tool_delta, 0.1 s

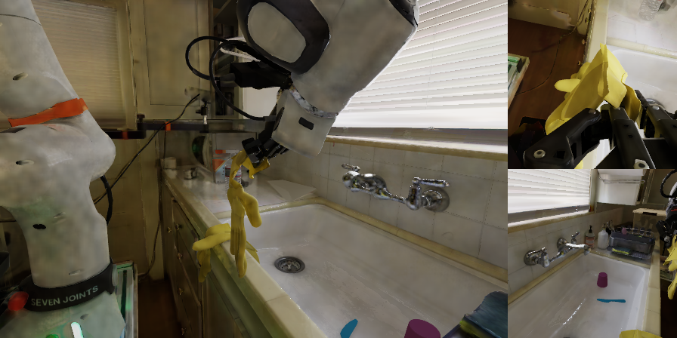R 12 79 515, -35 58 74, 83 -16 53, 12. Camera 518, 0 19 98, 100 0 0

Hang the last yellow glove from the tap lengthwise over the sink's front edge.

R500453506513504489488
